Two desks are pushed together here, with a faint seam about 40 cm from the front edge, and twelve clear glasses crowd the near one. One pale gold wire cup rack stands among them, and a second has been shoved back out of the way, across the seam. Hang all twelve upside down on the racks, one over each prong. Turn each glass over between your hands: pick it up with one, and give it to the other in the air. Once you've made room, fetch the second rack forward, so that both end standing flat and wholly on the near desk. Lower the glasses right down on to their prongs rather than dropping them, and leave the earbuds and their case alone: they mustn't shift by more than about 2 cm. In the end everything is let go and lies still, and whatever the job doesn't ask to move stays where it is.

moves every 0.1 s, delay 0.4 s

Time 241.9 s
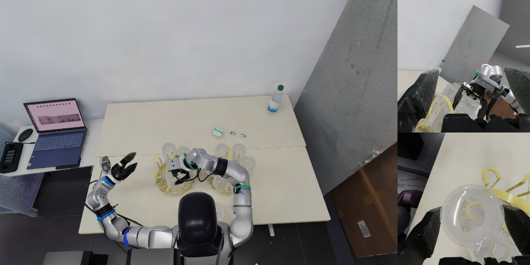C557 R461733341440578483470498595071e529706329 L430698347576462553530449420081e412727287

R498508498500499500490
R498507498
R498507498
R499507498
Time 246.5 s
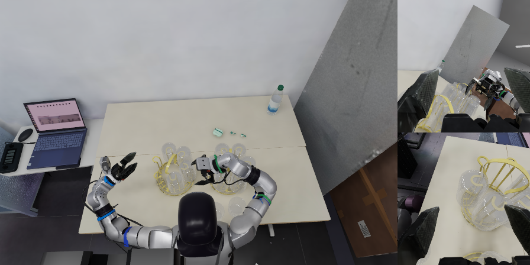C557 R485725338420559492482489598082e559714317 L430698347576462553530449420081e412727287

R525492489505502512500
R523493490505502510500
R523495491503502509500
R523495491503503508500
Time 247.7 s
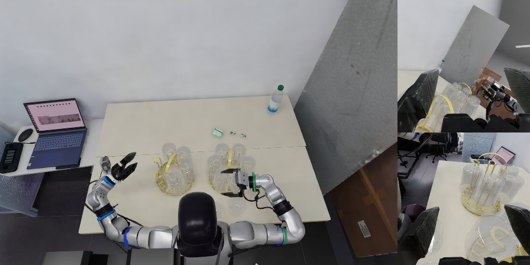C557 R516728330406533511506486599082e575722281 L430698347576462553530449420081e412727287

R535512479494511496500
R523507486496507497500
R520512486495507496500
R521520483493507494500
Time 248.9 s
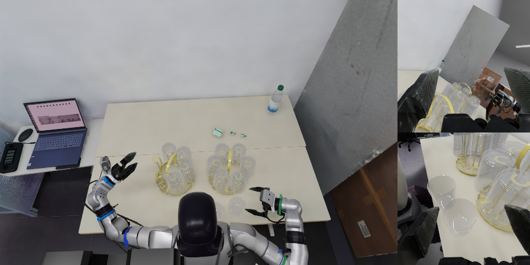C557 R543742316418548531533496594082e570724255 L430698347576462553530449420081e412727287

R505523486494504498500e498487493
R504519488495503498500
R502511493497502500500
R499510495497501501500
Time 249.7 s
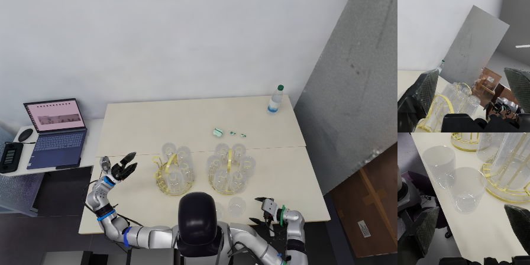C557 R547753311425556534541500591082e568721250 L430698347576462553530449420081e412727287

R494508498
R495507497
R497505496
R498503495
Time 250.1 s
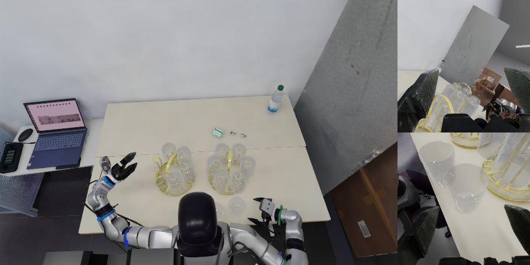C557 R546756311425557534541500591082e568721251 L430698347576462553530449420081e412727287

R498502495
R499502495
R499502495
R499501496
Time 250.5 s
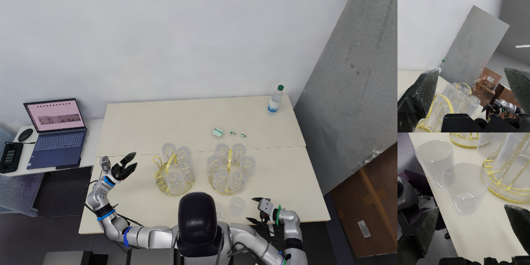C557 R545758312425557534541500591082e568722251 L430698347576462553530449420081e412727287

R499500497
hold
hold
hold
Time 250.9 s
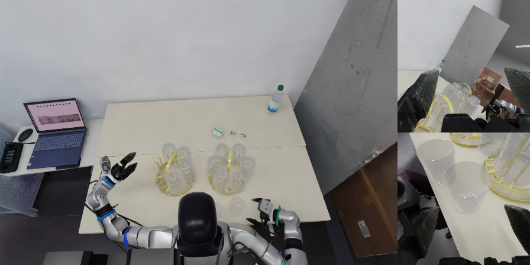C557 R545758311425557533541502591082e568721251 L430698347576462553530449420081e412727287

hold
R496504502 L501501500501500499500
R492508504 L502503499502500498500
R486514506 L502503498504500497500
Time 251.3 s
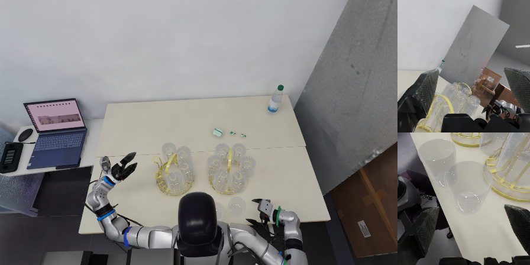C557 R545758311425557533541502591082e568721251 L430698347576462553530449420081e412728287

R484518507 L503503497506500497500
R480520508 L503502497507499496500
R479520508 L504503496508499496500
R479518508 L505504495508499495500
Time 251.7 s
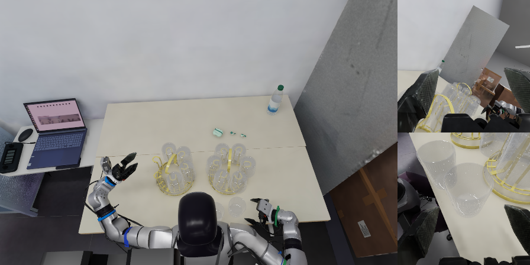C557 R542760312424556534542502591082e568722252 L431699347576461552530449419081e413730287

R481517507 L506503494509499495500
R485514505 L507505494510499494500
R489511503 L507505493511499494500
R494507501 L508506492511498494500
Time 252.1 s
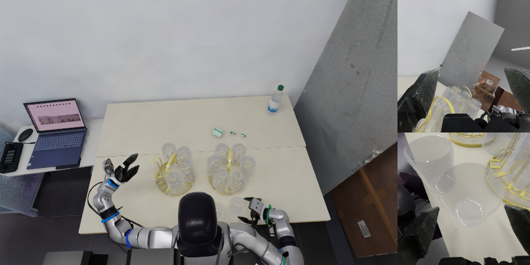C557 R535765315424556534542502591082e569726254 L432701346573453550528454415081e415735286

R497504500 L509506491510498494500
R499502500500499499477 L510507490510498494500
R499501500500499499477 L511507490510498494500
R499501500500499499484 L512506489510497494500
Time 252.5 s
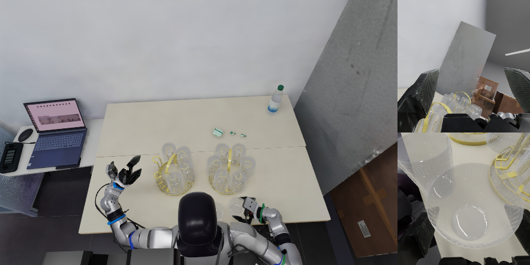C557 R531769317424556533542502591082e569728256 L434704344568441544526462411081e419743285

R499501500500499499484 L513507489510497494500
R500491500500499499484 L514507488510497494500
R500482500 L515507488509498494500
R501470501 L517506487509498495500
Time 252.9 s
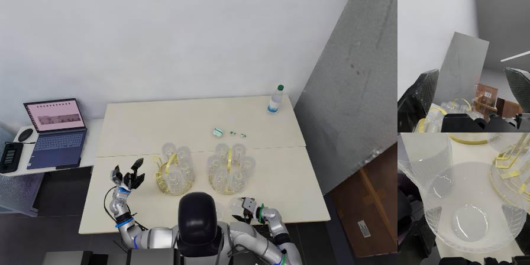C557 R531769317425557533542503591075e569728256 L437706341561430539525471408081e425750283

R500462503503500502490 L517506486509498495500
R502456501503499507490 L517505488508499495500
R503453501503499512490 L516505490506499496500
R503455501503499514490 L515504492505500497500
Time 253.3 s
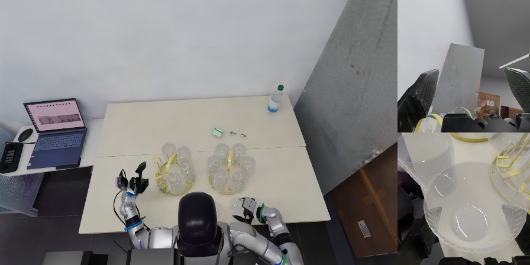C557 R531766316426559532542503591075e570725256 L440708336552421533528480406081e432756281

R497457502503499518490 L515503491505500497500
R491456504502499521490 L517503490506500496500
R481459506501498524490 L518502489506499496500
R474463507501498525490 L519501489506499496500
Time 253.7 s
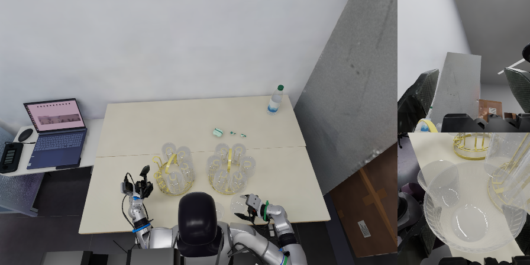C557 R532752315420551531540507591075e570721254 L444709333546415527530486406081e439760279

R479475505501498517490 L515500492504500498500
R477479505499498517490 L514498495503501499500
R474478508499498519490 L514497497
R477480507499498517490 L512498498
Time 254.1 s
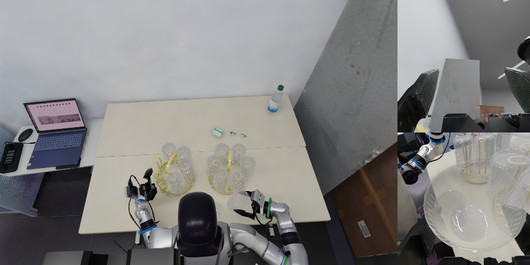C557 R527739316409530529535517592075e571720255 L447710329540411522532491406081e444762278

R477480507498498517490 L511496500
R474478510497498519490 L510493501
R477480508498498517490 L510493501
R477480509496499517490 L509496500
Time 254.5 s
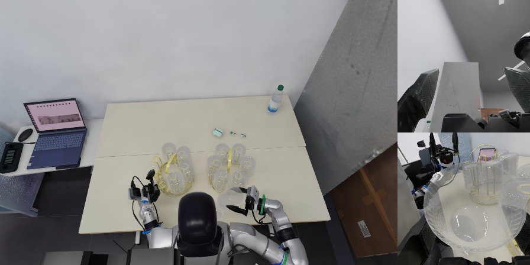C557 R519733318404513526528524593075e572723260 L450709328539410520533494406081e447763278

R475477511496499519490 L508498500
R478478509497498516490 L508499499
R478479510495498517490 L508499499
R476478512494498518490 L508500499
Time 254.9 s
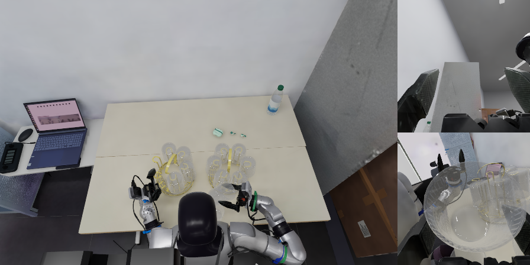C557 R511728321403497524522532592075e573727266 L450707329539410520534493406081e447763278

R479479510495498516490 L507500500
R478481509493497515490 L505500500
R475479511493497515490 L503500500
R476477510494497515490 L502500500
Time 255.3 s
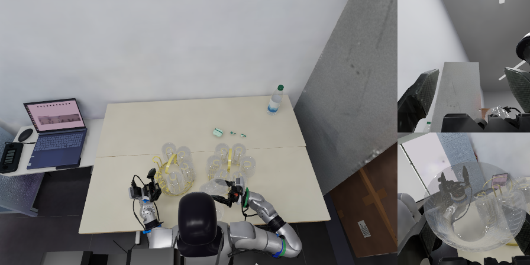C557 R502720325405480522513539591075e572732275 L451707328539410520533493406081e447763278

R476479510493497514490
R474478511492497514490
R473474511493497515490
R472475511492497514490
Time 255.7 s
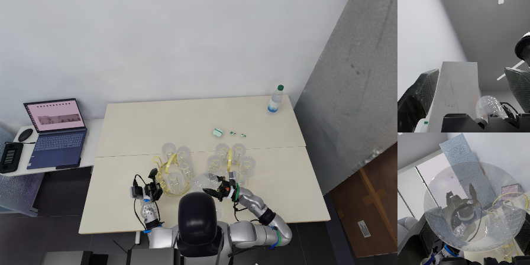C557 R494713329409465521503546589075e568741286 L452707329539410519531493405081e448763278

R472474512492498514490
R474474510493498513490
R478478509494499511490
R482481506496499508490
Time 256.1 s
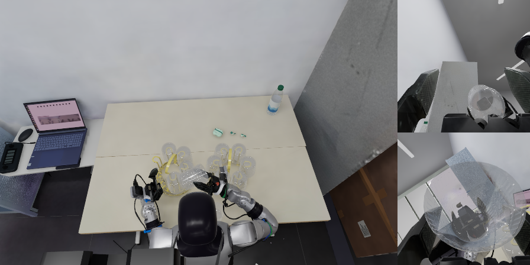C557 R484706332414454523493554584075e558748296 L452707329539410519531493405081e448763278

R485483505497499507490
R488484503499499506490e475503510
R492487501500500505490e481503506
R493488500501500503490
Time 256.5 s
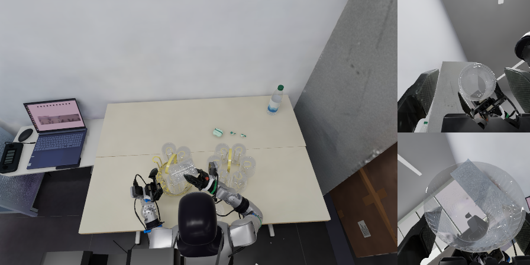C557 R476699336420446526484561577075e546752304 L452707329539410519531493405081e448763278

R494488499502500503490
R494487499501499504490
R494488499501499504490
R494487498501499504490
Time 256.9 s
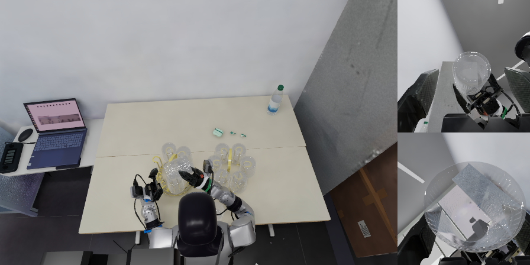C557 R472696337422444528481564575075e539753306 L452707329539410519531493405081e448763278

R494487498501499504490
R496489497502499504490
R498491497502500503490
R499492496503500502490
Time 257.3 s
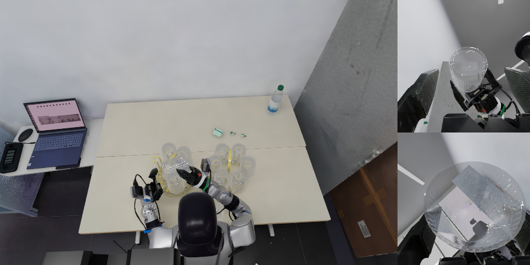C557 R470695338424442529479564574075e537753308 L452707329539410519531493405081e448763278

R499491495503499502490
R499491495503499502490
R500491495503499502490
R500494496
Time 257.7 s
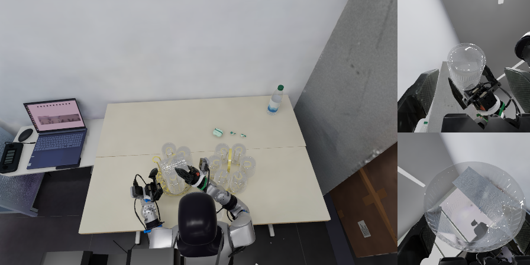C557 R469694338424442530479565573075e535753308 L452707329539410519531493405081e448763278

R500496497
R500497498
R500498498
hold
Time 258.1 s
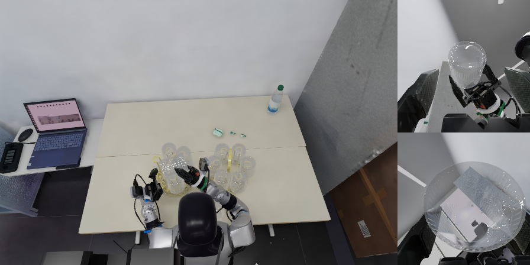C557 R469693338425441529478564574075e535752309 L452707329539410519531493405081e448763278

hold
hold
hold
L502496500500500499500
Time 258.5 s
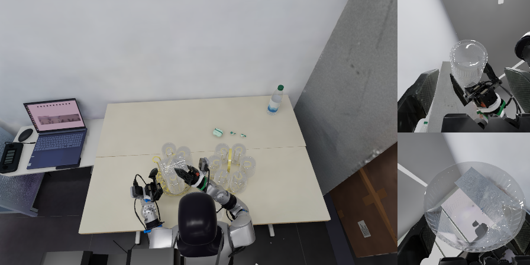C557 R469692337425440528477563575075e534752309 L452707329539410519531493405081e448763278

L504492501
L507485501
L509480503
L511477503
L512476504
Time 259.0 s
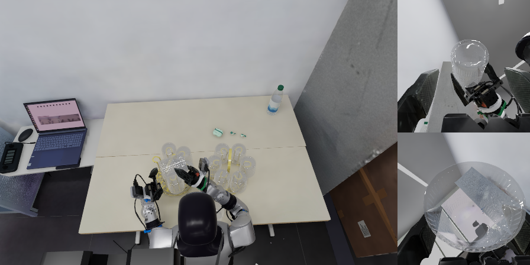C557 R469692337425440528477563575075e534752309 L453706329539410520532493405081e448763279

L512478503
L511480503
L508485502
L506488502
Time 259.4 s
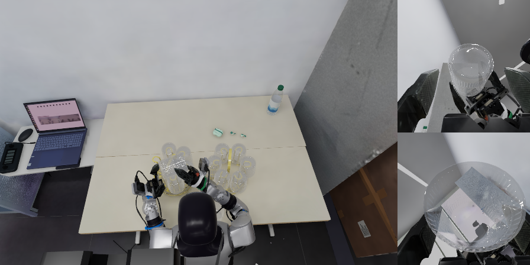C557 R469692337425440528477563575075e534752309 L456698331539410520532493406081e448763283

L504493501
L502496500
L501498500500501500474
L501499499500501499474
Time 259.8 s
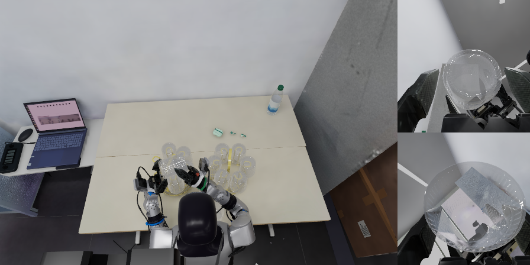C557 R469692337425440528477563575075e534752309 L459692332539410520533493406081e448762287

L501499499500501499484
L501499499500501499485
L500499500500501500485
L500500500500501500485
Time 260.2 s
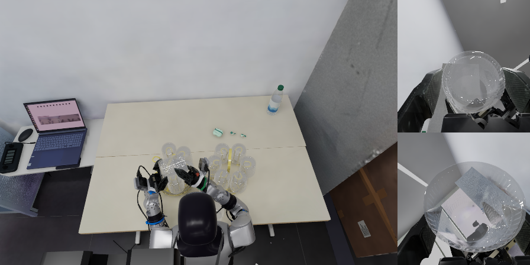C557 R469692337425440528477563575075e534752309 L459691332539410520533493406070e448762288

hold
hold
hold
hold
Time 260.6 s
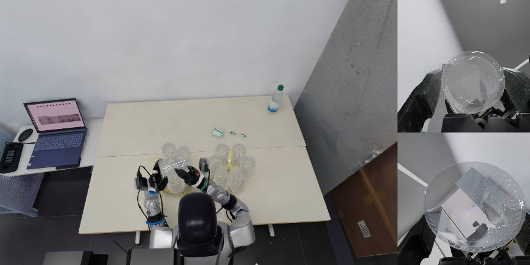C557 R469692337426439528477563575075e534752309 L460691332539410520532493406071e448762288

R500501501500500500514
R500500500500500500508
R500501501499500500506
R500502502
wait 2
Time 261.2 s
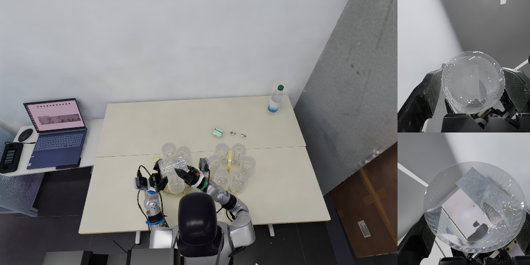C557 R469691337426439527476562575081e534752309 L460691332539410520530492405071e448762288

hold
hold
R504503498
R508506496
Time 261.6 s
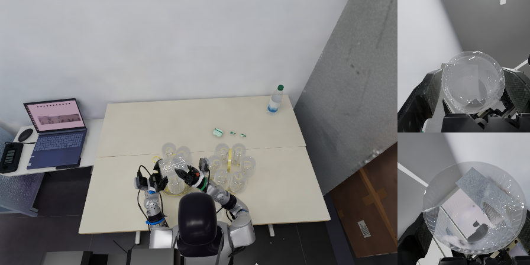C557 R469692337426439528477563575082e534752309 L460691332539410520531493405071e448762288

R515512492
R520516488
R521516487
R518512488
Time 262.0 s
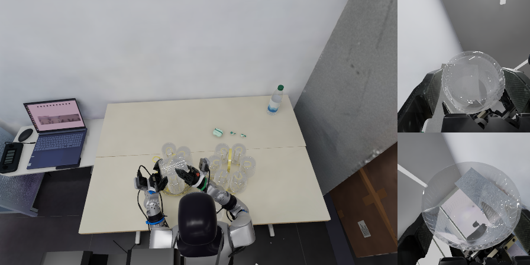C557 R471693337426440529478564574082e536753307 L460691332539410520531493405071e448762288

R518513486502498500500 L499500504498499502490
R519517485 L498500509496497505490
R519523482505498496500 L496501515493496508490
R518526478508498493500 L494501518491495509490
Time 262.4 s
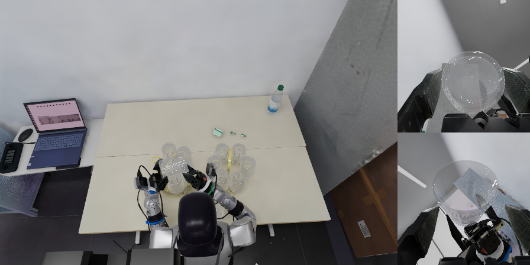C557 R478699335426440530478564574082e544755299 L460691332539410520532493405071e447761288

R513520483507498493500 L495501514493497507490
R512520481508498492500 L494501516491496508490
R513523480510498490500e517489474 L493502521489494510490
R510520483508499490500 L494502517491495509490
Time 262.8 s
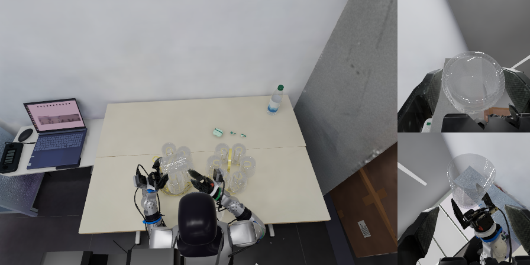C557 R485708330423443528480563575082e552755290 L459692336546416528537489408071e443760289

R510519483509498489500 L492502519491495509490
R512523482509498487500 L491502522489494511490
R515528481510498484500 L489502526487491514490
R516527483510498484500 L489503526486491514490
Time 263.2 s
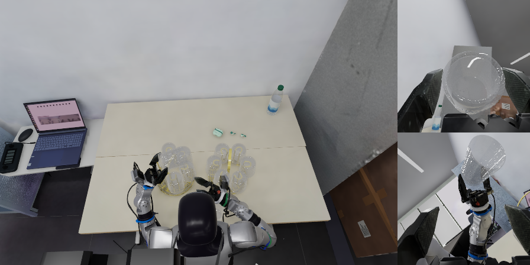C557 R490716325417449522485558580082e560751281 L458693342554426540543484411071e436757290

R517525486511498484500 L488503525486491514490
R518525488511498484500 L487503524486491514490
R520524490510498484500 L486503522486490514490
R520524491510498483500 L486503521487490514490
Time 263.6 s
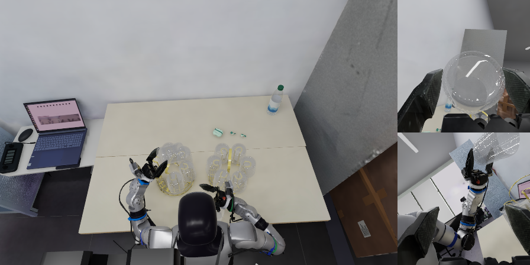C557 R494724319409461515492551586082e565745275 L457695350562443555553479418071e428750292

R521523492510497483500 L486503520487490514490
R521522493510497483500 L486504519487490514490
R523522493509497483500 L485505517487490514490
R523521494509498483500 L484506516487489514490
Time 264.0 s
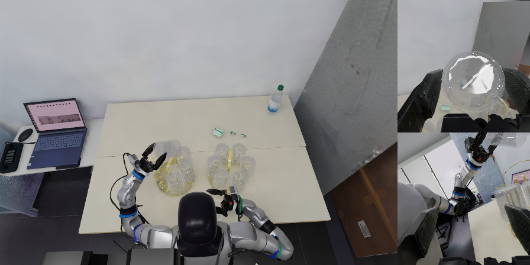C557 R501733315403478508499540591082e569738270 L454697358564468570566477428071e421741294

R524521494509498483500 L483506514487489513490
R524520495509497483500 L482506512487489513490
R526520496509497482500 L482508511487489513490
R526520496509497482500 L481508510487489514490
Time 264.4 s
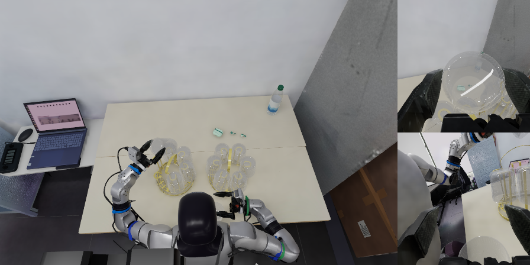C557 R508740312400496503502529596082e572733268 L450701365560493580578480440071e416731296

R527520496508497482500 L481509508487489514490
R526519497508497483500 L479510507487488514490
R525519498508497483500 L480511506487489513490
R522519498507498484500 L481512505488490512490
